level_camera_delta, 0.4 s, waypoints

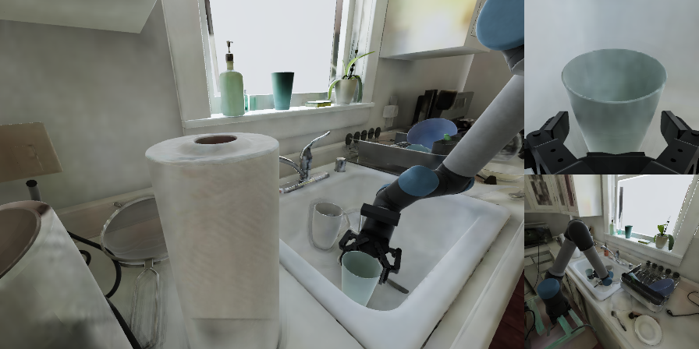R 240 434 401, -59 38 -71, -77 0 64, 85. Camera 521, -1 38 93, 100 2 0

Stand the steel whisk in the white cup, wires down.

R516497519500500500501
